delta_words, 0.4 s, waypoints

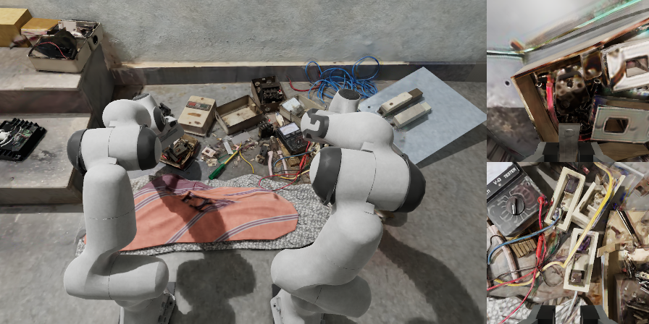R 357 933 714, 0 100 0, 98 0 -20, 17. L -301 1075 782, 25 94 -24, 68 0 73, 13. Camera 1141, 2 83 56, 100 -3 0

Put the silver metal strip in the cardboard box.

R right 0 open 2 L right 2 down 18 away 5 tipaway 0 close 3
